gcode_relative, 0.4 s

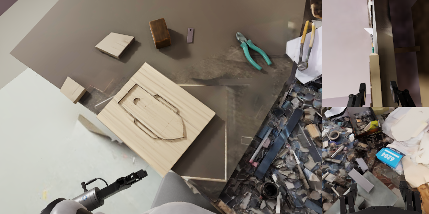R 360 -537 139, 71 40 -58, 48 -88 -2, 72. L 127 206 3, 75 -66 -2, 0 3 -100, 43. Camera 137 51 702, 28 24 -93, 38 -92 -13

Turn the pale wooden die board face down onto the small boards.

T2 G91 G1 X28.1 Y-24.2 Z0.2 A0.0 B0.0 C0.0 S42.3
